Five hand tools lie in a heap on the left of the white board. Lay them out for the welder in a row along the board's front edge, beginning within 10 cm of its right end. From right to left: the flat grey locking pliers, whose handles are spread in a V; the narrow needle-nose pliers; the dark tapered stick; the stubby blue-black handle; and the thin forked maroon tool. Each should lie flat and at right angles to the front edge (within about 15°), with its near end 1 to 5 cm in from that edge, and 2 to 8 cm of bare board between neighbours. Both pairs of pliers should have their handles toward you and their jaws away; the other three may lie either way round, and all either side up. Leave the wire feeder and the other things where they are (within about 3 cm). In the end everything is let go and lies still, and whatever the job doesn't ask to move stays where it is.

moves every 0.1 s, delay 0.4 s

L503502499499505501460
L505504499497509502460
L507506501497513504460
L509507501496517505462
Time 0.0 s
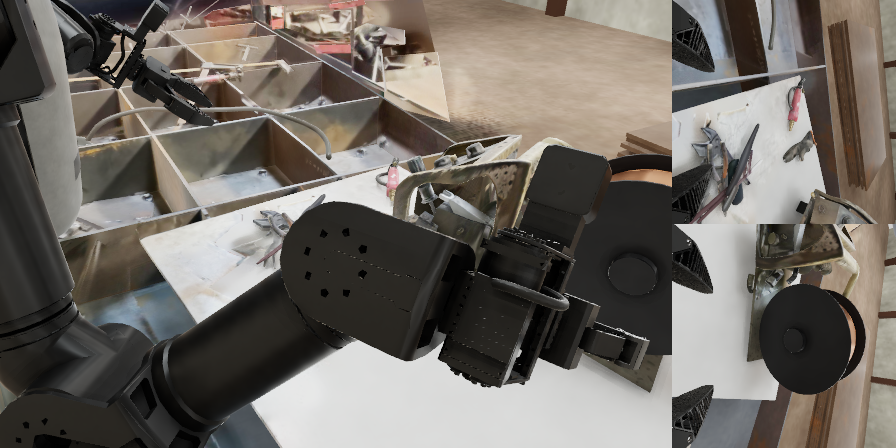C531 R556599364554557562577498436092e446591334 L438606523577561518522501402093e337593461

L510508502496518506477
L510508502497517506487
L511508500497518506495
L511509500497518506500
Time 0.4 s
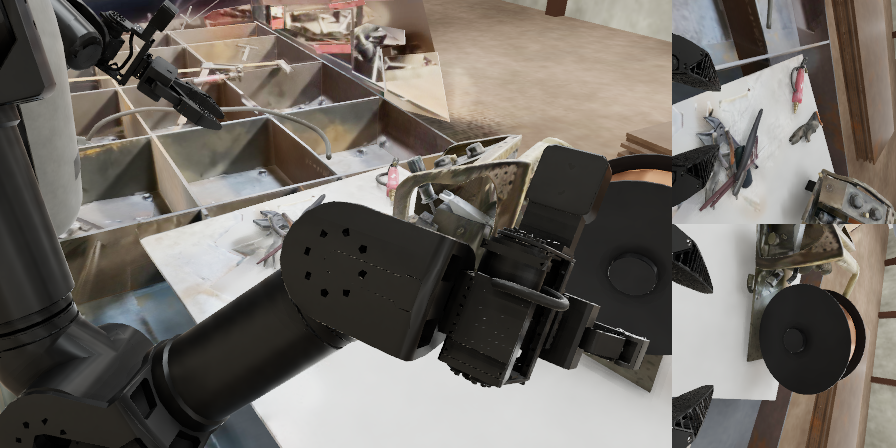C531 R556599364554557562577498436092e446591334 L440608521577564503506497400052e337590470

L511510501498518507500
L511510499498518507500
L511510499498518508500
L511510500499518508500
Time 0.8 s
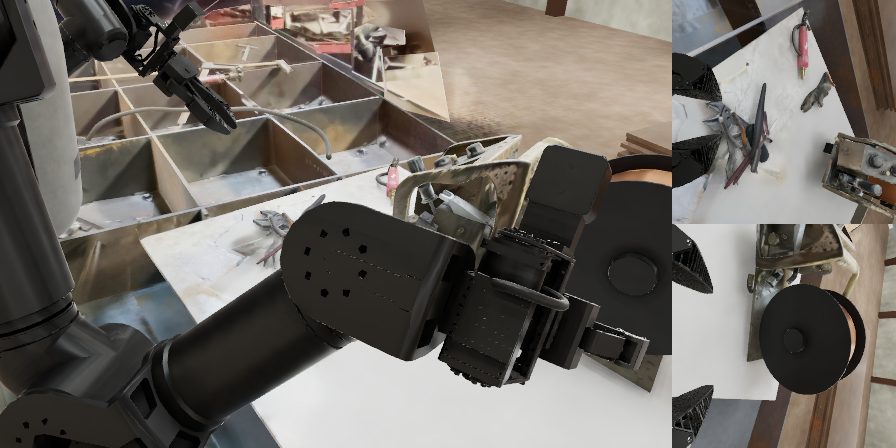C531 R556599364554557562577498436092e446591334 L444611521569570479480490402035e339584488

L512510500500518508500
L512511499500517508500
L513511499501518508500
L513511500502518508500
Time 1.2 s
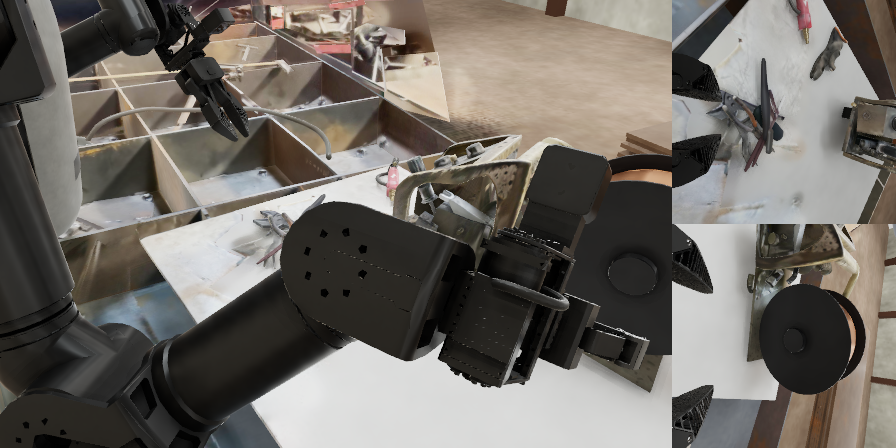C531 R556599364554557562577498436092e446591334 L449615520553575460456484412034e346576503

L513511500503518507500e536481517
L514511499503518507500e537482514
L513511500505518507500
L515511499506518506500
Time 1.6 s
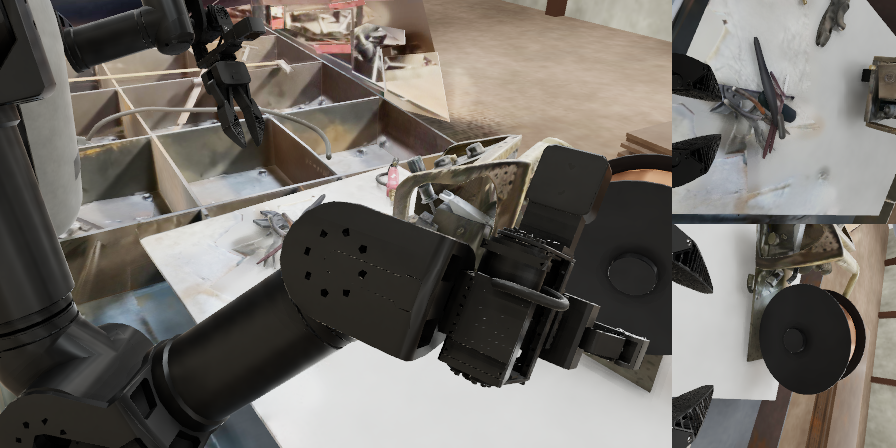C531 R556599364554557562577498436092e446591334 L453619519533580449437478426034e358569514

L515511497506518505500
L516511498506517504500e536487500
L516511498507517503500e534485500
L514512500509518503500
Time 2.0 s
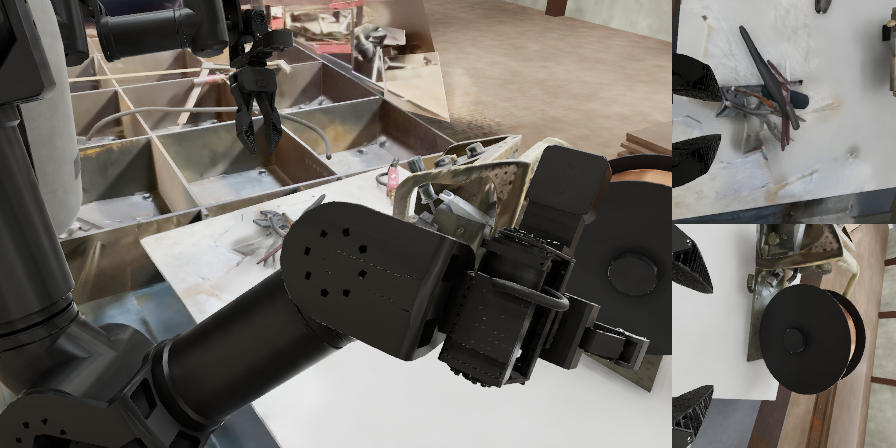C531 R556599364554557562577498436092e446591334 L458624518511585448421475444034e373563518

L515512498508518502500
L516511497508517500500
L515511499509517498500e521490495
L515511498509517497500e518490496
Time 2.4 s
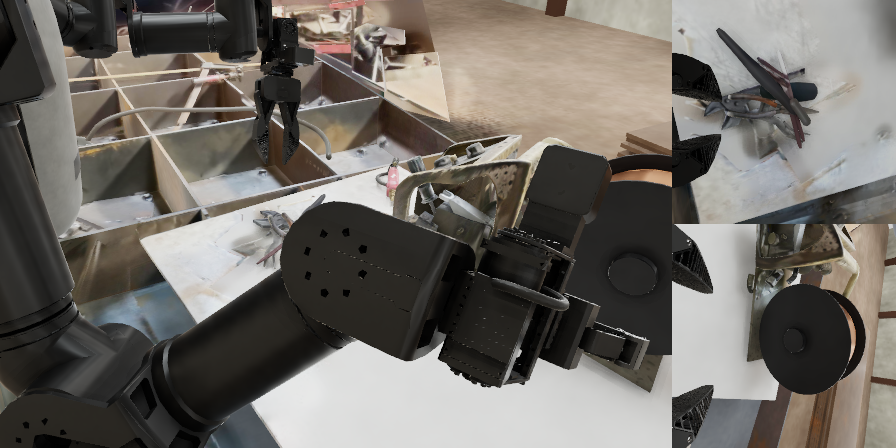C531 R556599364554557562577498436092e446591334 L465629518494590456410476463034e388560517

L513511500509517497500
L515511499508517496500
L515510499508516494500
L513509498507514494500
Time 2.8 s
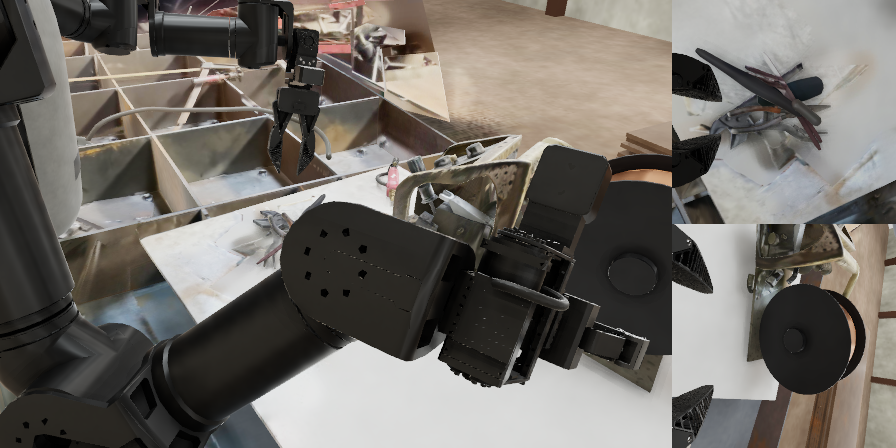C531 R556599364554557562577498436092e446591334 L471634517486594470403481484034e398558514

L508506498504510496500
L507504499503508496500e501495503
L507504500503507495500e499494504
L504503501503507496500
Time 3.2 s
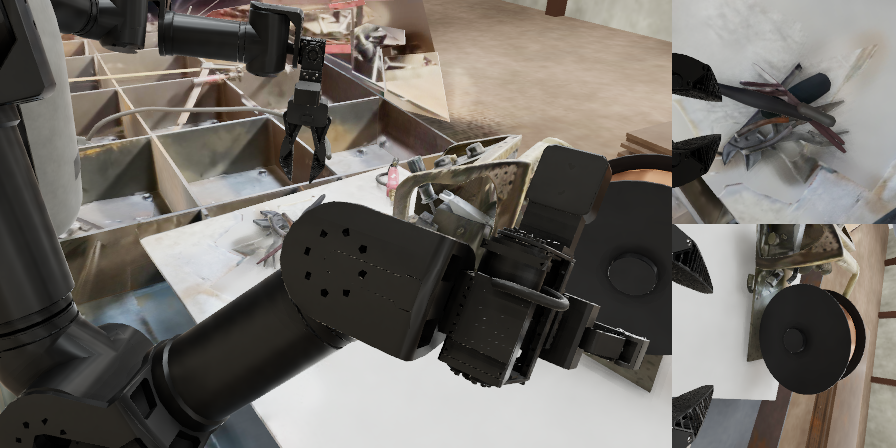C531 R556599364554557562577498436092e446591334 L477638517488598485401489506034e402556512

L504503501503507497500
L504502501502505497500
L505502500502505497500
L505503500502506497500
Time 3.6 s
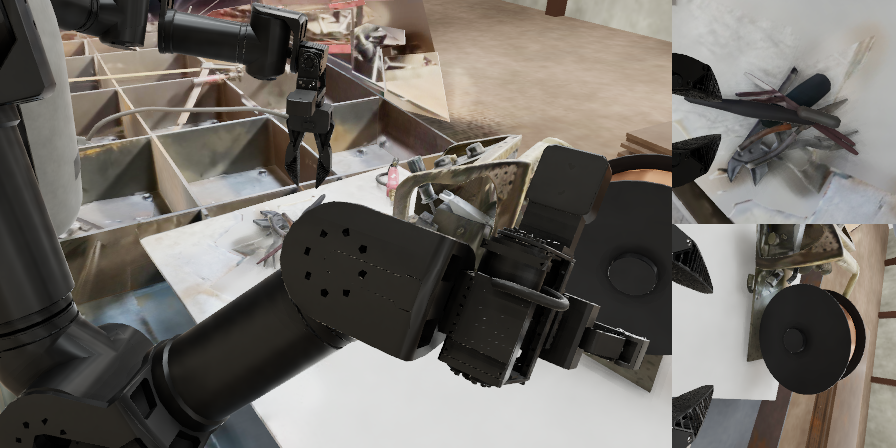C531 R556599364554557562577498436092e446591334 L480640516493599491402495517034e402555513

L503503500501505497500
hold
hold
hold
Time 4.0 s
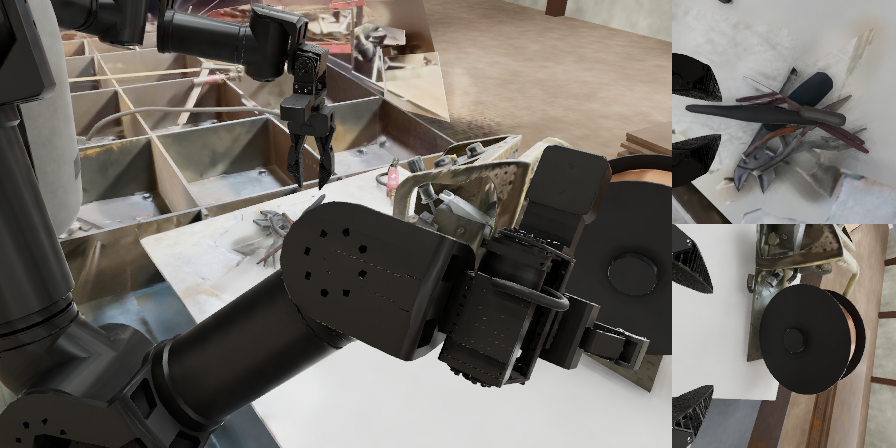C531 R556599364554557562577498436092e446591334 L482641516497600494403499525034e402555513

hold
L498502497499500496506
L496503494497500491506
L492505493495500486505
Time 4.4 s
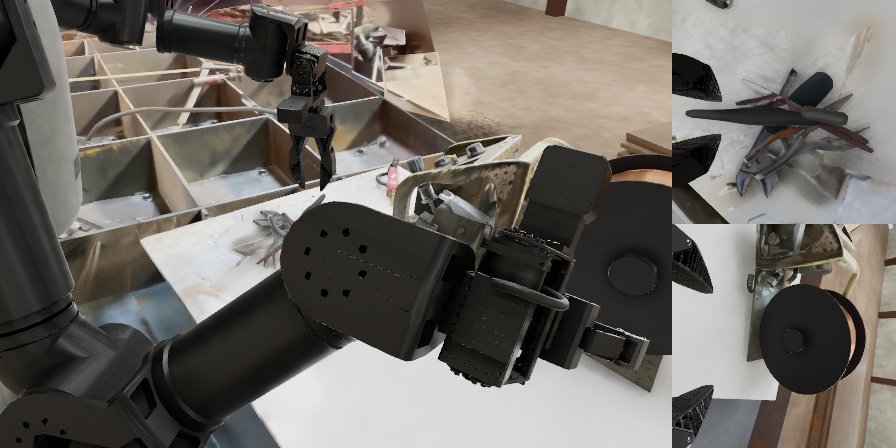C531 R556599364554557562577498436092e446591334 L483642516499600495404501528034e400555514

L491506491493499483500
L490509490493499484500
L491512490494500484500
L496516494496500491500
L499519497498500498500
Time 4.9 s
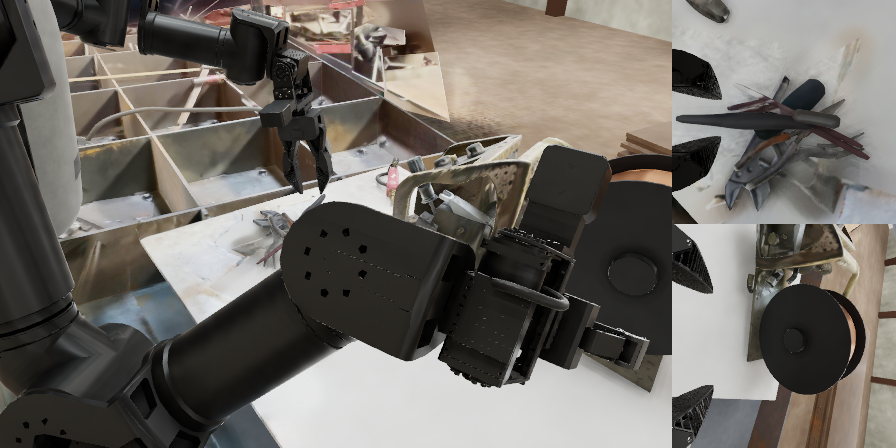C531 R556599364554557562577498436092e446591334 L482643513516598489406518528039e390557518

L506514498
L503512497
L502506499
L501503499
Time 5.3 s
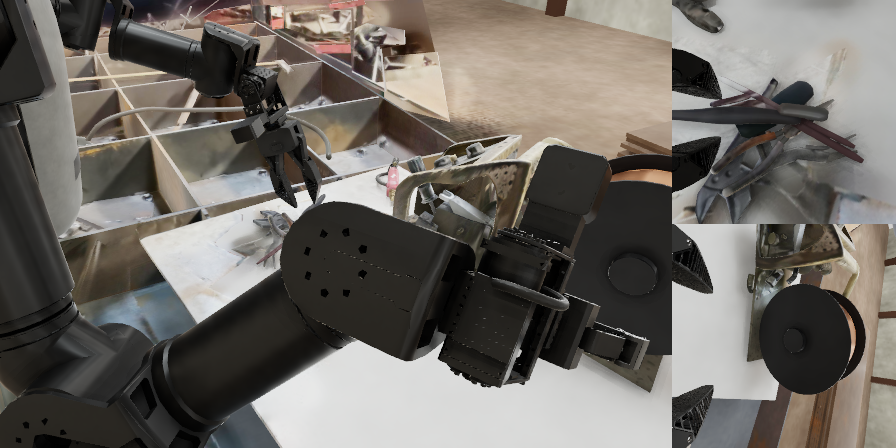C531 R556599364554557562577498436092e446591334 L480648510533593482411537526040e378559520

L501501500500500500460
L501501500500500500460
L501500500500500500470
L500500500500500500479
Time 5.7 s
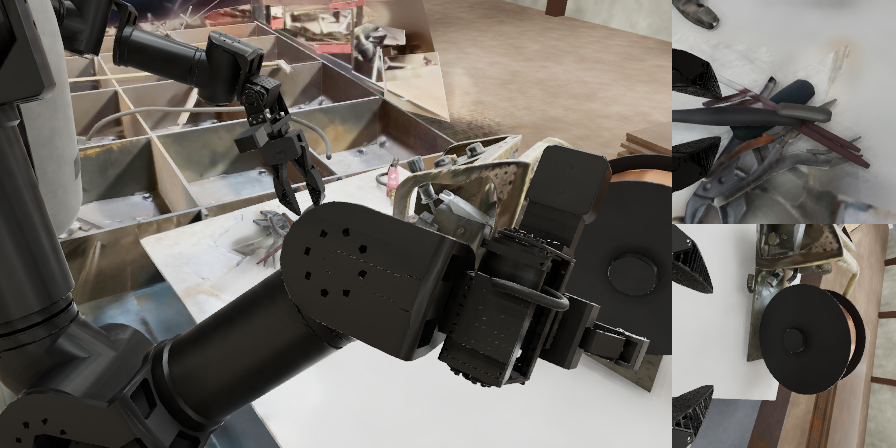C531 R556599364554557562577498436092e446591334 L481652509533593482411537526040e380561519

L500500500500500500479
L500500500500500500479
L500491500
L500481500
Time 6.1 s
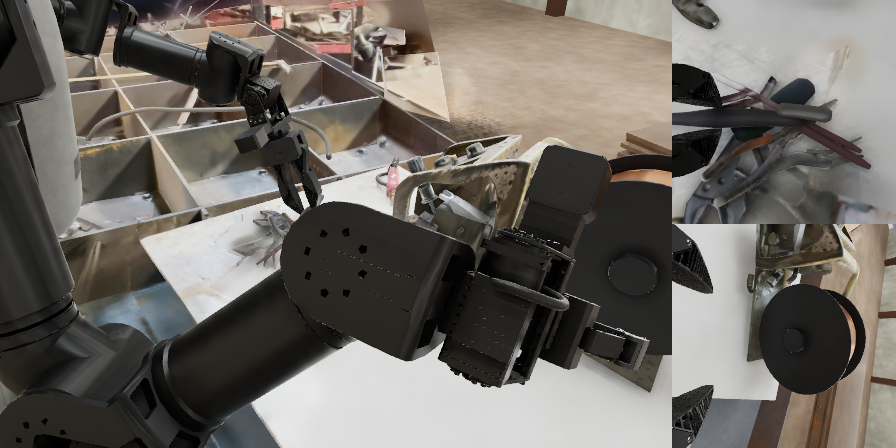C531 R556599364554557562577498436092e446591334 L482652509533593481411537526022e381561518

L503468501
L505459502
L505472502
L504489502
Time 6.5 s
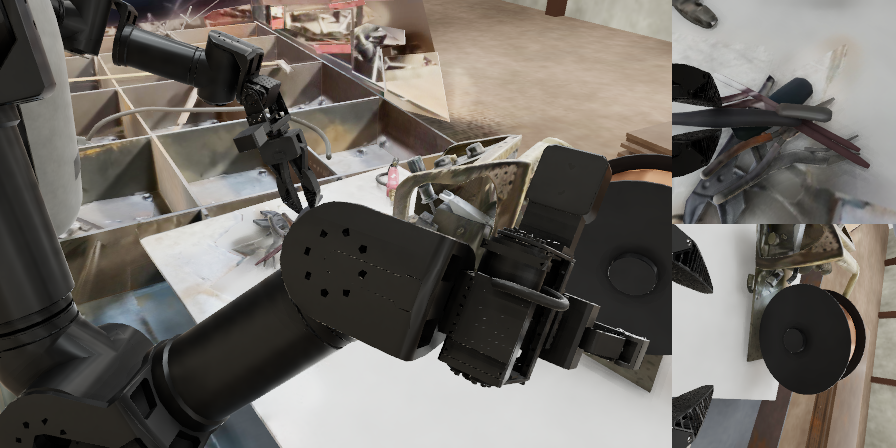C531 R556599364554557562577498436092e446591334 L481651508532593481410536526022e380560519

L501498501
L501498501
L501499501
L501499501
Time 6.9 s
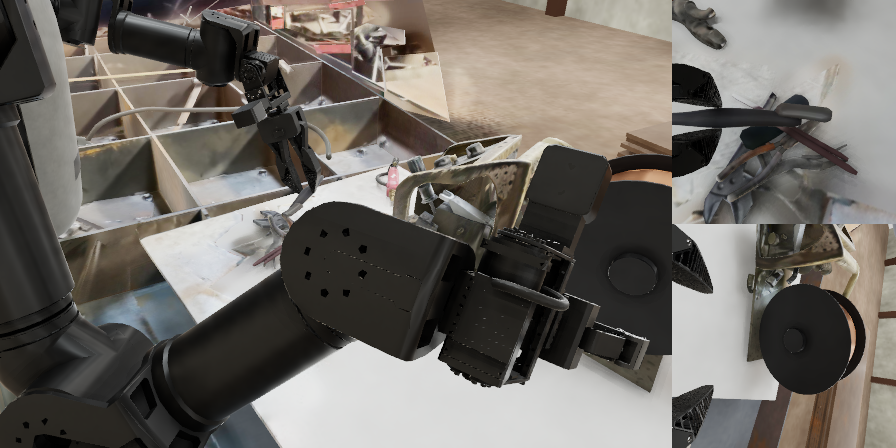C531 R556599364554557562577498436092e446591334 L481640509533593481411537526022e378557521

L501499501
L501499501
L501499501
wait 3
L503499487500503500490
L505498473501506499490
L507498462501508499490
L505500460500509500490
L505501460500509500490
L503500475500505500490
L503499475500505500490
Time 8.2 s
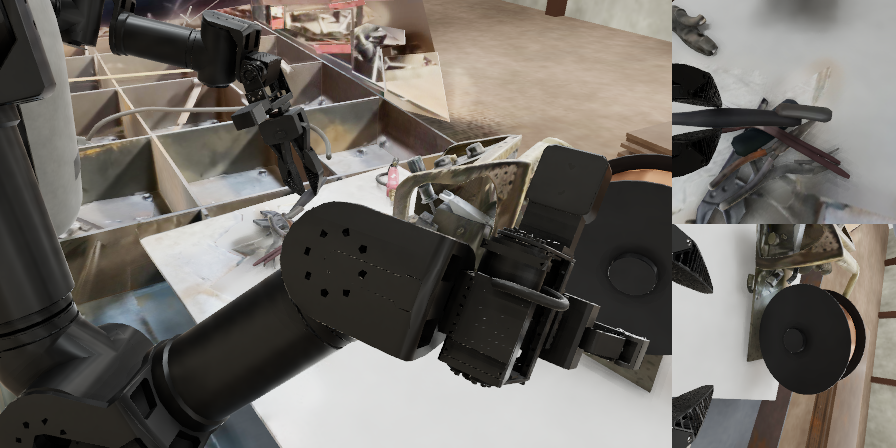C531 R556599364554557562577498436092e446591334 L483639503533593481412537530022e379557521

L504500469501507500490
L506499459500510499490
L503499474500506499490
L503500476501505500490e507508493
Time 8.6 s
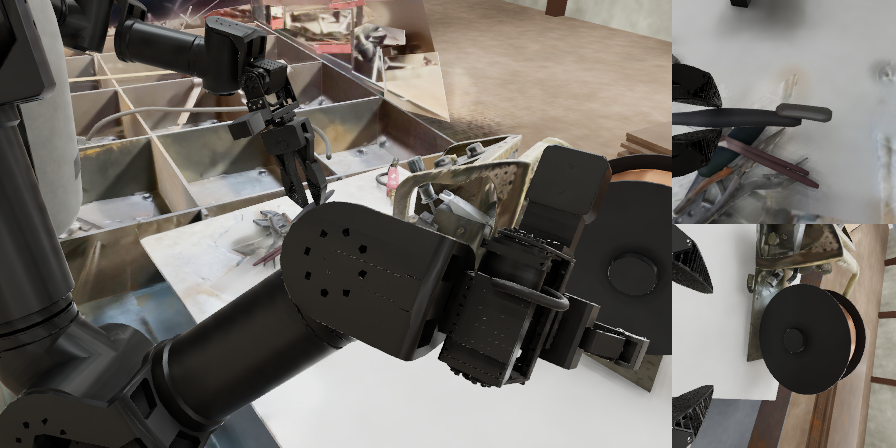C531 R556599364554557562577498436092e446591334 L485639490531593478415537538022e382559519

L504501469501507500490
L506500458499509499490
L502500475500506499490
L502501475500506500490
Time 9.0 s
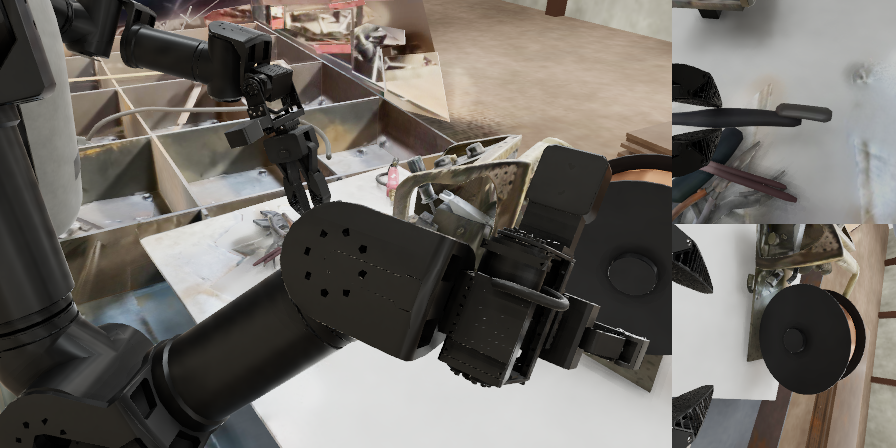C531 R556599364554557562577498436092e446591334 L486639479529593477419537546022e386561516

L504503469501507500490
L505503460500509499490
L502502475500506500490
L503503477500506500490
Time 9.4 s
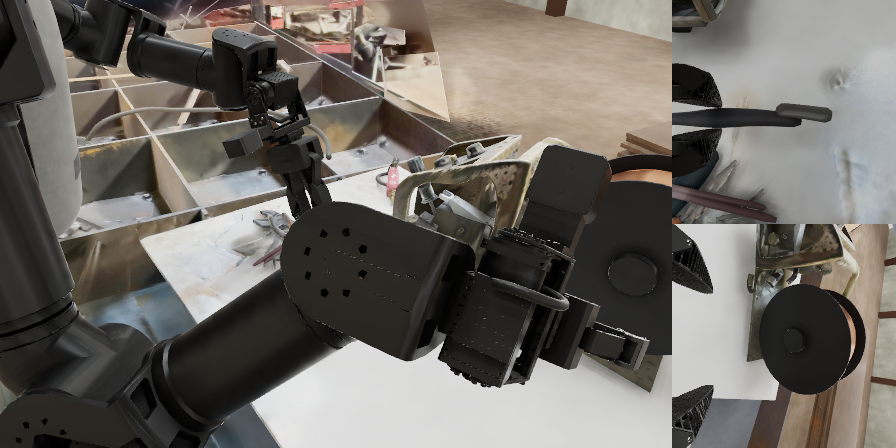C531 R556599364554557562577498436092e446591334 L488639468528592474424538553022e391564513

L504504470501507499490
L504505461501509499490e517510482
L502503475500506500490
L502503476499505500490
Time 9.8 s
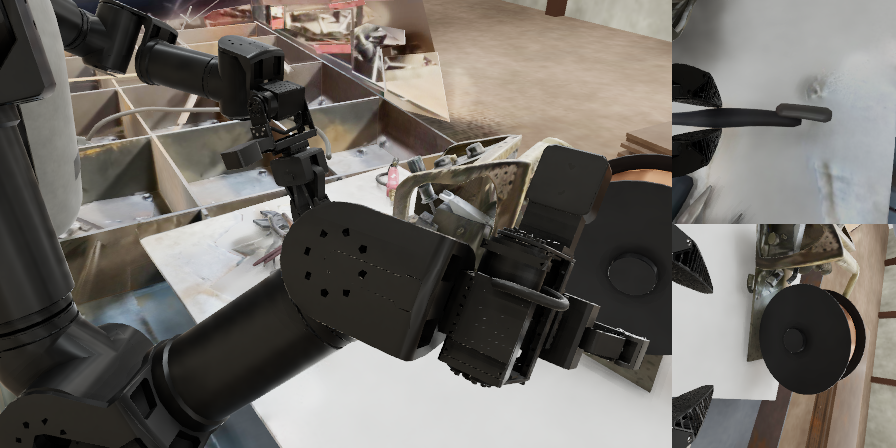C531 R556599364554557562577498436092e446591334 L490640456526592472429538560022e396566509

L505504471500506500490
L505505460500509499490
L503503475501506499490
L502504477501506500490
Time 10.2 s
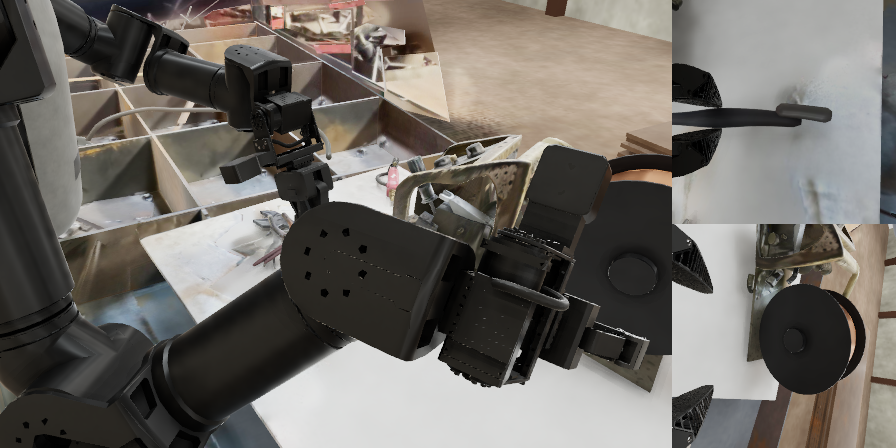C531 R556599364554557562577498436092e446591334 L492641445524592470436538566022e401568504

L504505471501507500490
L504505461500509499490
L502503475500506499490
L502508478500505500490
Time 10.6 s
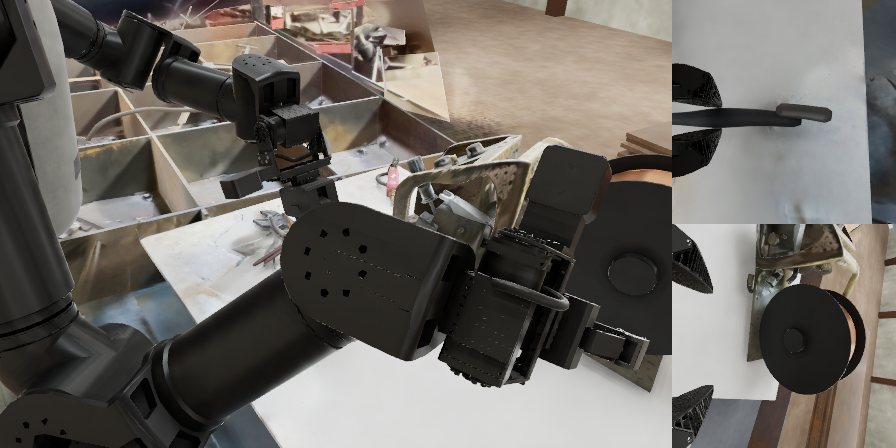C531 R556599364554557562577498436092e446591334 L493642434522592469442538572022e407570498

L504513476500506500490
L502513472500506500490
L502510479501505500490
L500512488501503500490
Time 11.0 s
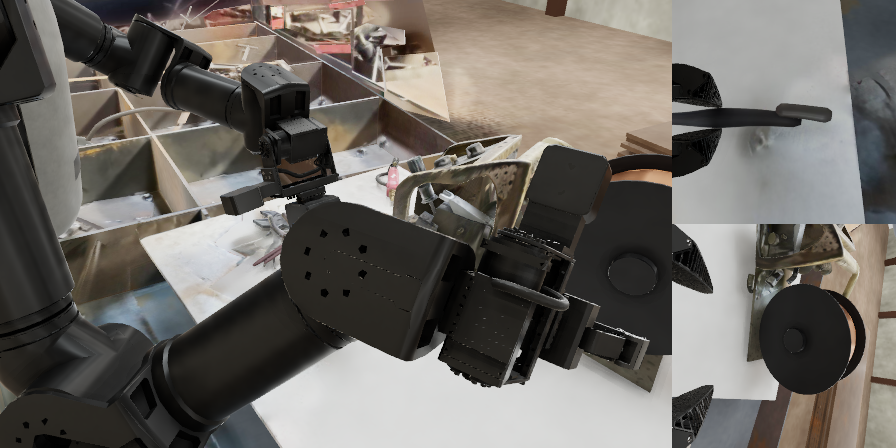C531 R556599364554557562577498436092e446591334 L495644423520592467449539577022e413570491

L500513496
L498514499
L497512498
L497509497
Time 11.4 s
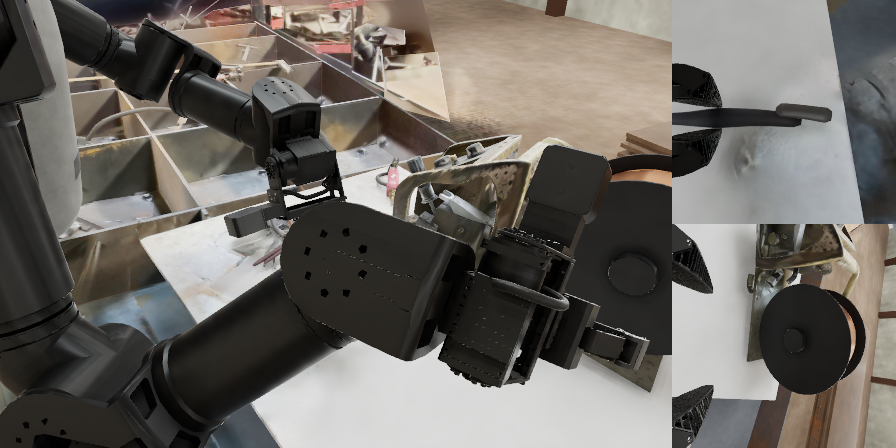C531 R556599364554557562577498436092e446591334 L497649414518592466454539580022e418570485

L498508497
L498507497
L497506498
L497506498
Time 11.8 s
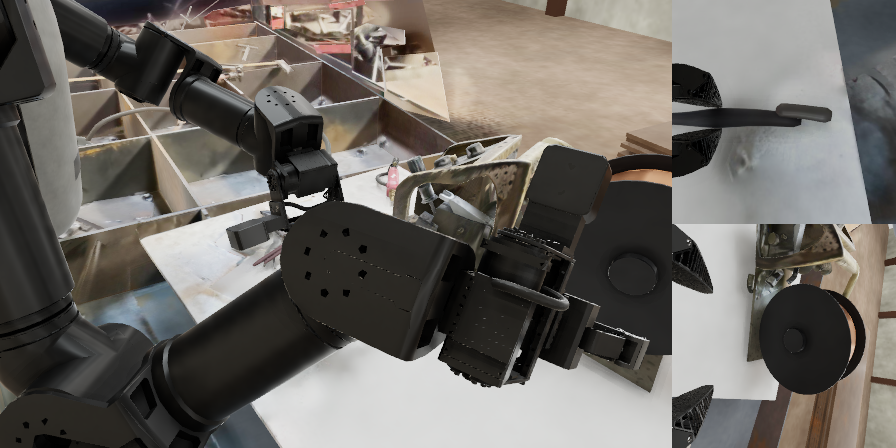C531 R556599364554557562577498436092e446591334 L497653414519592466454539580022e418570483

L497507498e503497500
L497505497e503496501
L499502500501501500518
L500501500500501500518
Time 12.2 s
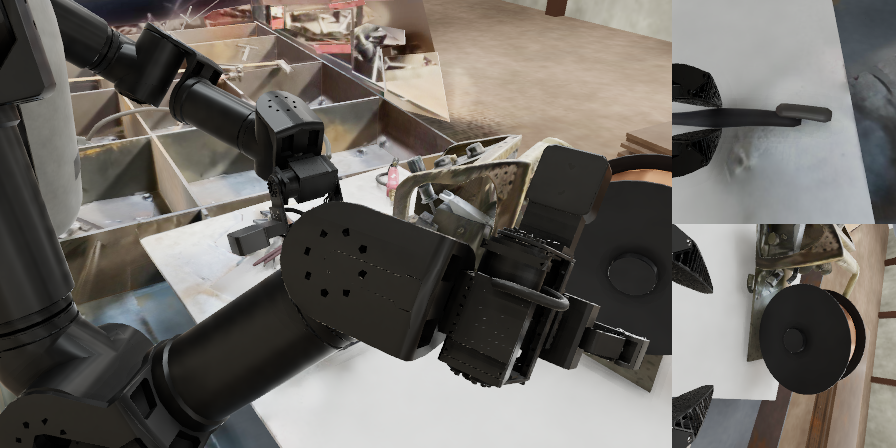C531 R556599364554557562577498436092e446591334 L497655414519592466454538580022e419571482

L499501499500501500515
L498501499500501500507
L498501499
L498501499
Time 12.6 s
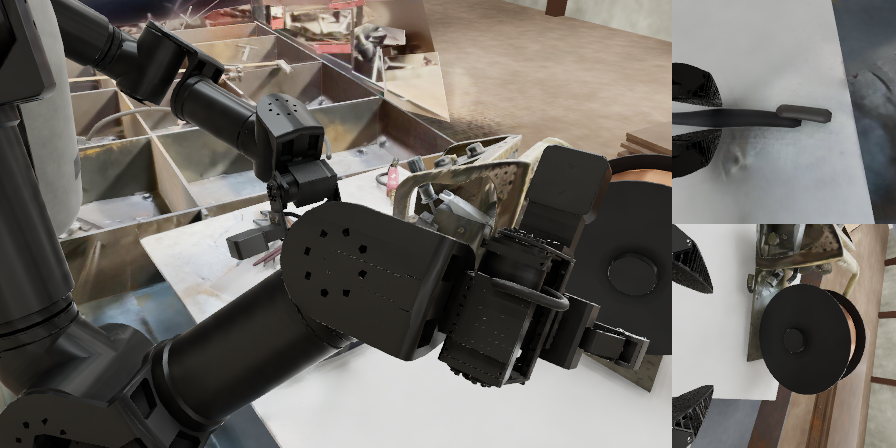C531 R556599364554557562577498436092e446591334 L497656414518592466454539580027e419570482

L498501499
L498501499
L498501499
hold
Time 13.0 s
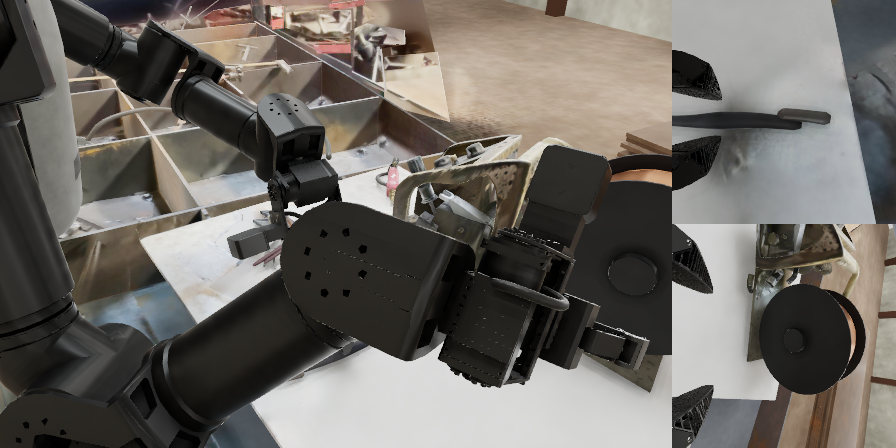C531 R556599364554557562577498436092e446591334 L497656413518592466455539580038e420570482

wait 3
L500488500
L500475500
L498468515501497499500
L492469531502496499500
L489482537503496500500
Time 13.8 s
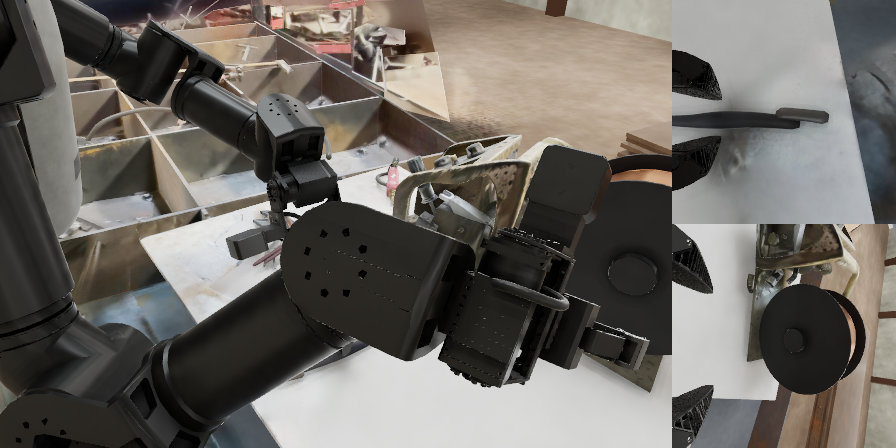C531 R556599364554557562577498436092e446591334 L496656413518592466455538581038e419569483

L490492536503495500500
L489496532502496500500
L488498532502496501500
L488498534503495501500
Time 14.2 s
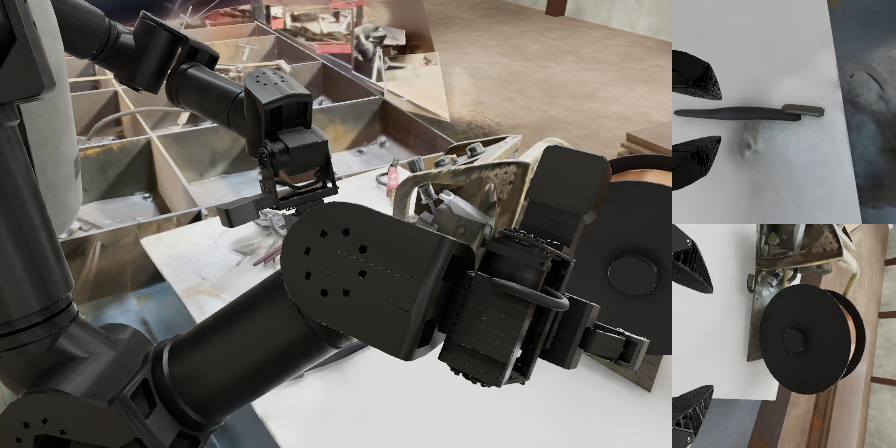C531 R556599364554557562577498436092e446591334 L493646421518593469453536580038e415568491

L489499532503496500500
L488499532503496500500
L488499534503495501500
L489499533502496501500
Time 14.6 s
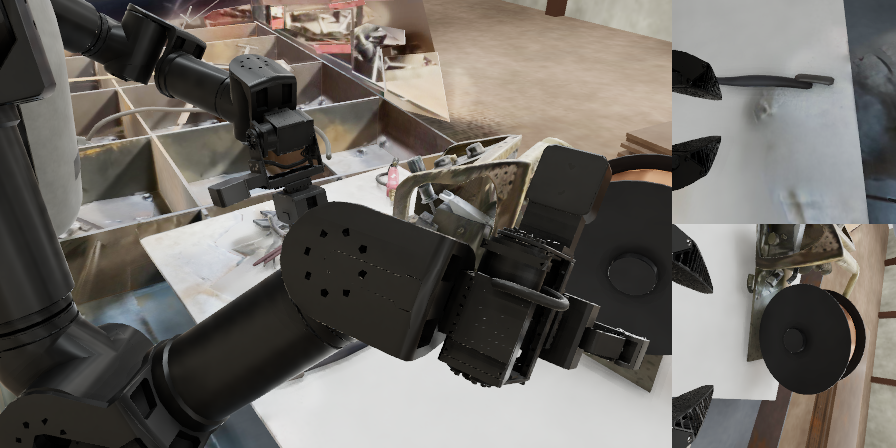C531 R556599364554557562577498436092e446591334 L488644434520594474448533579038e408567500

L489499533502496501500
L488499534503496500500
L488499533503496500500
L488499533503495501500
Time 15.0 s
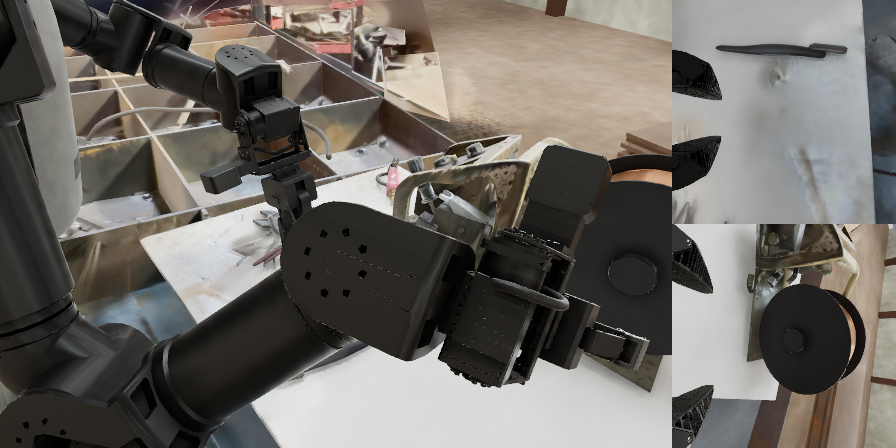C531 R556599364554557562577498436092e446591334 L484644447520596479444529578038e400565507

L488499534503495501500e480498510
L488499533502496501500e481498508
L489501530502496501500
L491502527502496501500
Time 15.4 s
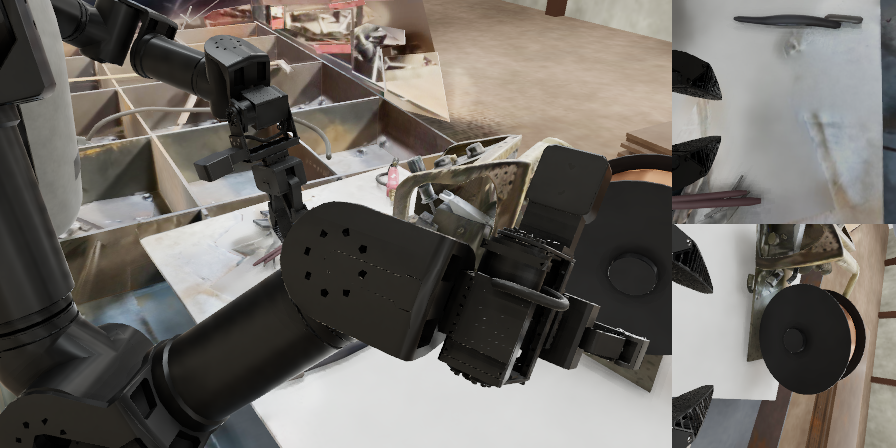C531 R556599364554557562577498436092e446591334 L479643461521597484440525576038e393563513

L492503522502497501500
L493502518
L495501514501498500500
L497501510
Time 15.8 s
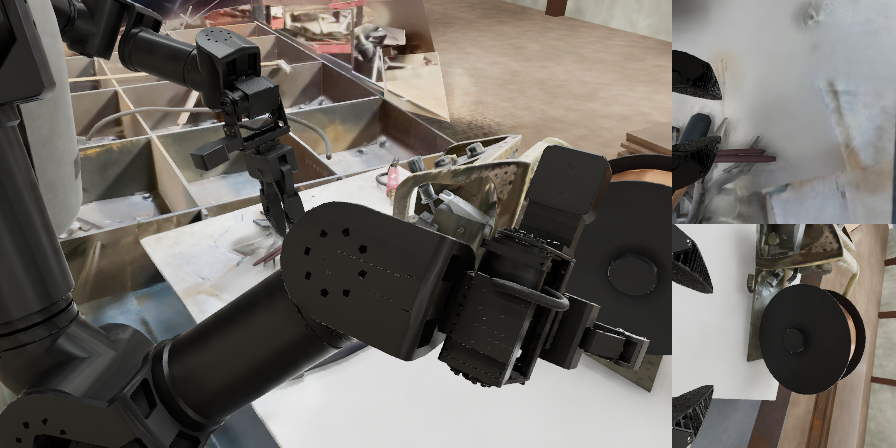C531 R556599364554557562577498436092e446591334 L474643473520597488436522573038e386561517

L498502507
L498502508501499500500
L497502509
L497502507
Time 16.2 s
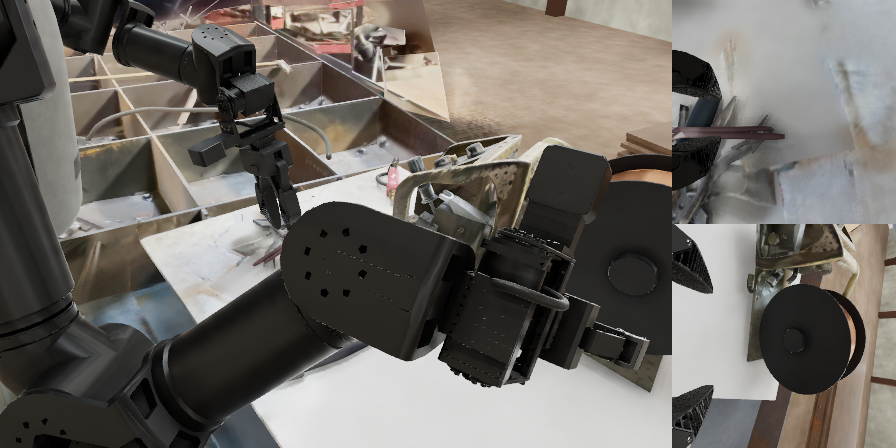C531 R556599364554557562577498436092e446591334 L471644480519598491434520572038e383560518

L498503506500498500500
L498503507
L498502507
L499501506
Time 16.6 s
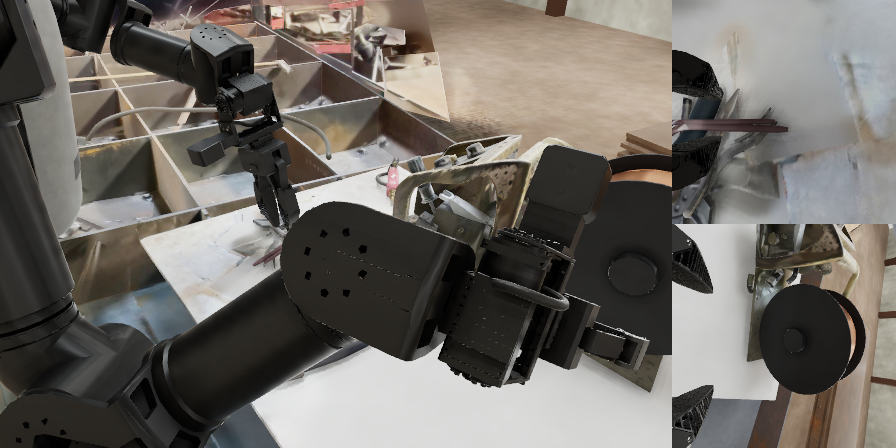C531 R556599364554557562577498436092e446591334 L471645482520598492433519572038e382559519

L500501503
L500501502
hold
hold
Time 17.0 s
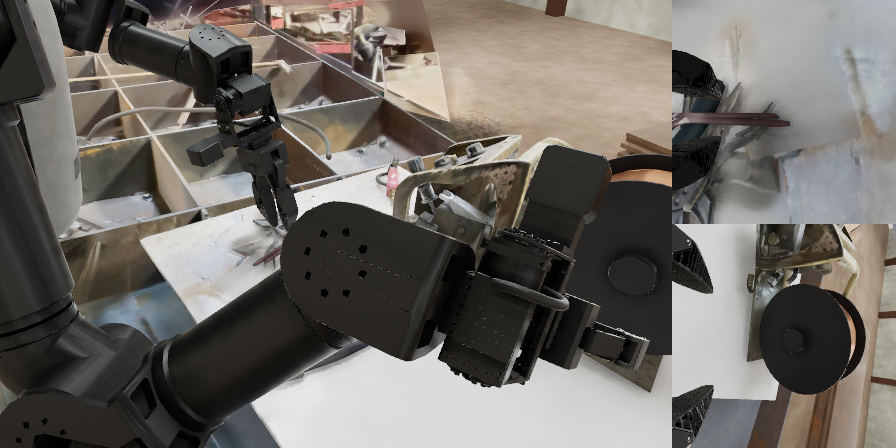C531 R556599364554557562577498436092e446591334 L470646484520598492432519571038e381559519

L500502500504499503500
L500503499507498505500
L502505492509499506500
L502507492511499507500
L502509490511498507500
L501511492511498507500
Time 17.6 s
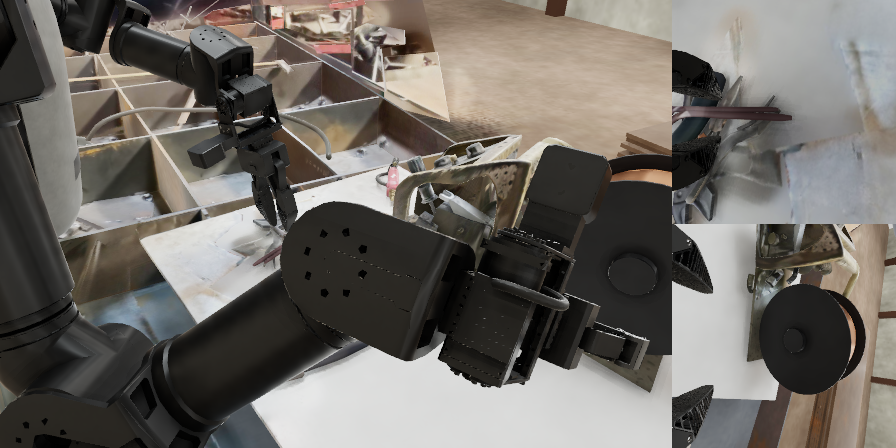C531 R556599364554557562577498436092e446591334 L469646485517599497431514571038e383560518

L500514494507499504500
L501515496
L499513500
L498509500
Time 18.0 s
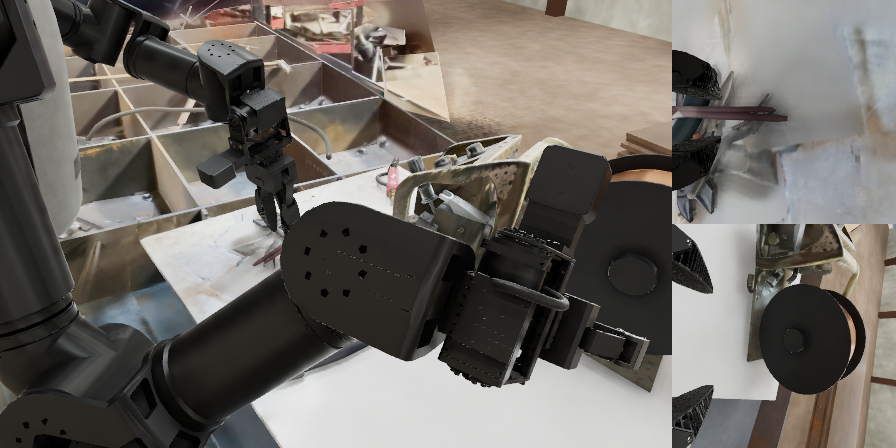C531 R556599364554557562577498436092e446591334 L469650483507599513428496569038e390564513

L499505499
L499503499
L499502499500500501462
L499501499500500501462
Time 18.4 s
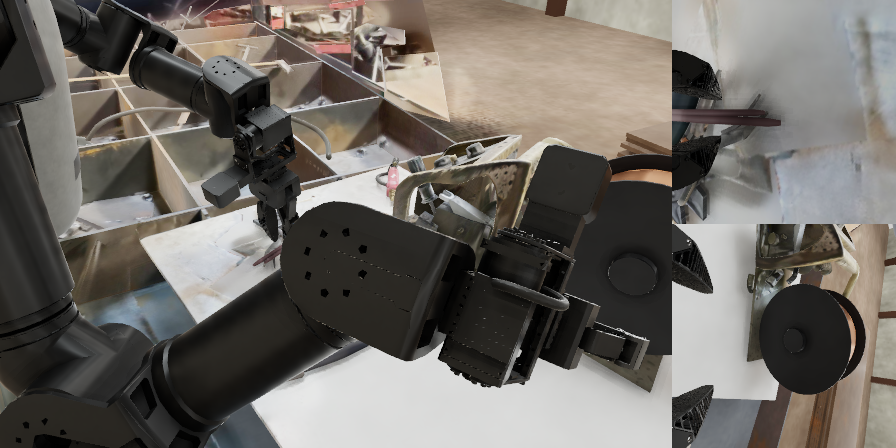C531 R556599364554557562577498436092e446591334 L470654482505598517428491569038e394566510

L500500499500500500472
L500500499500500500484
L500500499500500500484
L500500499500500500484
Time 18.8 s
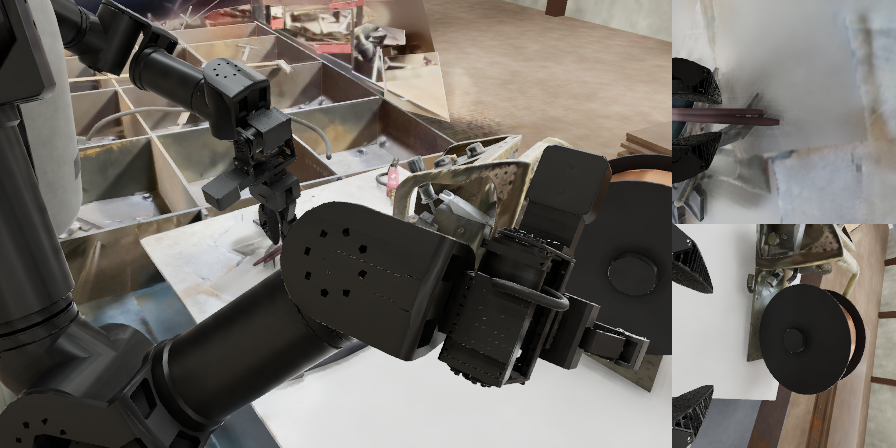C531 R556599364554557562577498436092e446591334 L469655482504598517428491569023e394566510

L500491499
L500483499
L502471500
L503464501
L504476501
L503491501
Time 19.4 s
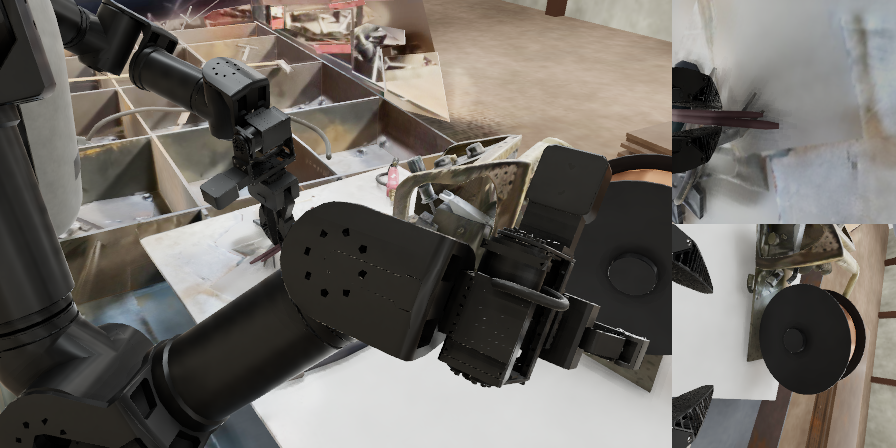C531 R556599364554557562577498436092e446591334 L469654482503598517428490569017e394566510

hold
hold
hold
L497498488498502501490
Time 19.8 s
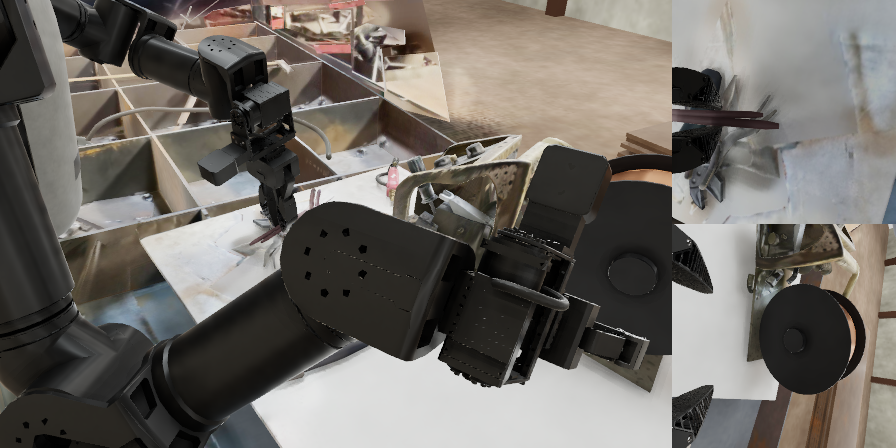C531 R556599364554557562577498436092e446591334 L469644482504598517428491569017e394563512

L494498475497505501490
L492499465496507501490
L490500462495508502490
L490501463495507502490
L490503464496507502490
L489506463495507502490e509501494
